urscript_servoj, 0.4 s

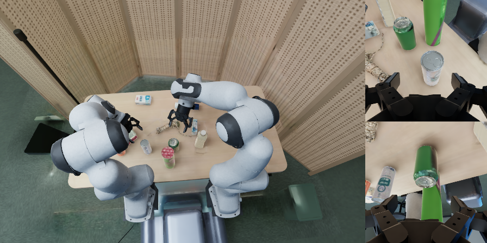R joints -7 8 30 -130 30 105 -9, 328 15 188, -60 32 -73, -47 -88 0, 85. L joints 16 -6 5 -149 -28 107 113, 303 255 163, -31 -60 -74, -87 49 -3, 85. Camera -185 6 1218, 48 -2 -88, -4 -100 0
servoj([-0.1201, 0.1343, 0.5200, -2.2705, 0.5175, 1.8343, -0.1651]) # right
rq_move(0) # right
servoj([0.2707, -0.1028, 0.0910, -2.6090, -0.4869, 1.8752, 1.9669]) # left
rq_move(0) # left

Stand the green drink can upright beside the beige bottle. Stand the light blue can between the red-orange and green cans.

servoj([0.2921, -0.1723, 0.1059, -2.5891, -0.4249, 1.7844, 1.9103]) # left
